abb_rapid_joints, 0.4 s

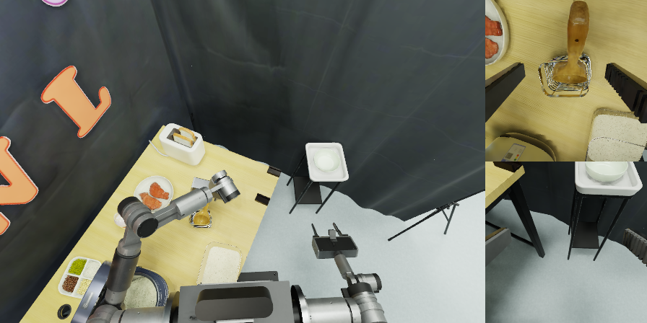R joints 65 -69 -68 -139 28 65 3, 315 -405 141, 79 -2 -61, -1 -100 2, 92. L joints -42 112 47 -67 -145 74 -46, 441 117 236, 10 25 -96, -19 -95 -27, 67. Camera 73 -18 1282, 46 -2 -89, -5 -100 0
T_ROB_R: MoveAbsJ [64.7,-68.6,-68.1,-139.3,27.5,65.5,3.2], vmax, fine, tool0;
T_ROB_R: g_MoveTo 92.0;
T_ROB_L: MoveAbsJ [-41.8,111.8,47.3,-66.7,-145.4,74.0,-45.8], vmax, fine, tool0;
T_ROB_L: g_MoveTo 67.0;

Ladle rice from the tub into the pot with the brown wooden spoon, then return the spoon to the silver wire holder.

T_ROB_R: MoveAbsJ [64.4,-69.0,-68.5,-139.2,26.9,65.1,3.2], vmax, fine, tool0;
T_ROB_L: MoveAbsJ [-25.4,115.7,52.3,-43.9,-144.2,83.5,-35.3], vmax, fine, tool0;
T_ROB_L: g_MoveTo 47.2;
